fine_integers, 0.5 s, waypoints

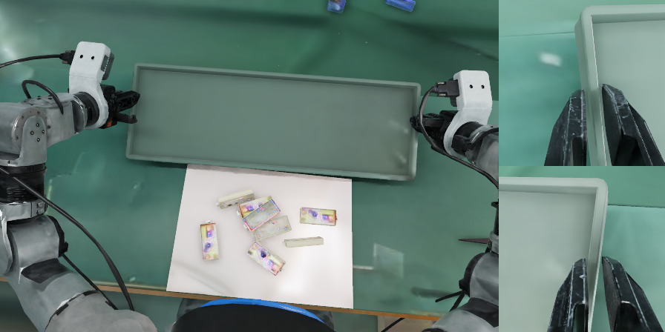R 390 -235 79, 60 29 -74, 20 -96 -22, 10. L 376 250 80, 61 -26 -75, -16 -96 21, 10. Camera 100 17 637, 30 3 -95, 11 -99 0
38950,-23550,7864,-26977,-1735,-9563,1045,37552,24984,8010,27173,-1100,9683,1036

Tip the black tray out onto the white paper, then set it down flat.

38774,-23770,5064,-27683,-1323,-7281,0,37353,24962,5410,27812,-640,7375,0
